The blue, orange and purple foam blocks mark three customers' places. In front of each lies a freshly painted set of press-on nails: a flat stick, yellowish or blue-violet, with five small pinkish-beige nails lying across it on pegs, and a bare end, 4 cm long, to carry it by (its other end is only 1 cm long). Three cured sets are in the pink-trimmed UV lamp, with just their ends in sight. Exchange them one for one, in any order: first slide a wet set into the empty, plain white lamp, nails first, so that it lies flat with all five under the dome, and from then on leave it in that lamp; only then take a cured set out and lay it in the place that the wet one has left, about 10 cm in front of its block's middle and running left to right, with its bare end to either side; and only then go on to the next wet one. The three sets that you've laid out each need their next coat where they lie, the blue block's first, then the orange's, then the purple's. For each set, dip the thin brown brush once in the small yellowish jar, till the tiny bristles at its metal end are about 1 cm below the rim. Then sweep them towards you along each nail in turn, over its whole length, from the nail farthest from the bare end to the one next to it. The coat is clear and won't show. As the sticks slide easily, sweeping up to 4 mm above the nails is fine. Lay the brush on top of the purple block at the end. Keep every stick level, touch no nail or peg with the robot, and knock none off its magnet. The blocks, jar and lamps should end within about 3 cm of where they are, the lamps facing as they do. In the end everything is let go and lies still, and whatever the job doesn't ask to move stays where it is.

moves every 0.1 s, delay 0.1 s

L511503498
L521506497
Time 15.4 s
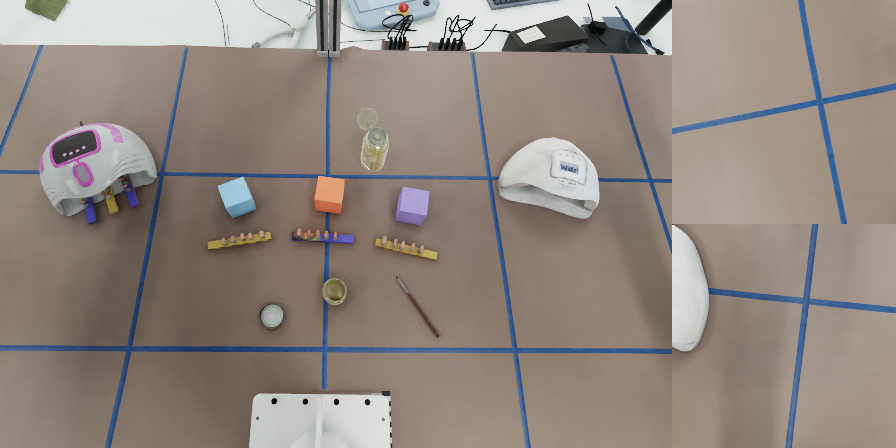C570 R699645315499600500599501512088 L288643328487599505597513480088

L543512494501503499500
L561517491503505499500
L578521489505510498500
L590524487507515497500
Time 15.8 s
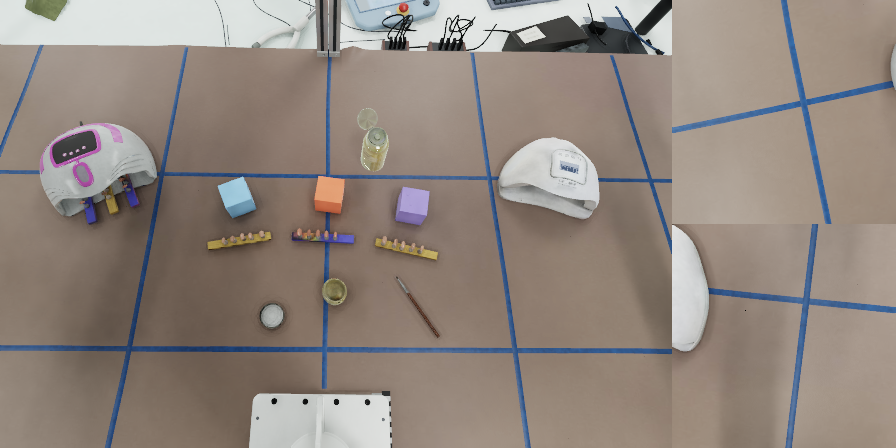C570 R699645315499600500599501512088 L299647326488599506596513477088

L597526486509520495460
L601527485510524493460
L602527485511527492460
L603526484512529490490
